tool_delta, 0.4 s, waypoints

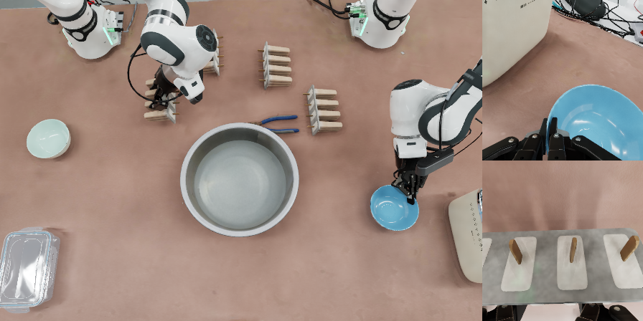R -313 957 544, -60 80 -3, 4 -1 -100, 61. L 480 993 212, 22 66 -72, -87 -20 -45, 7. Camera 1042, -3 95 32, 100 3 0

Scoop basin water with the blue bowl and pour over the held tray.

R502501499500500500460 L495500501500499499494
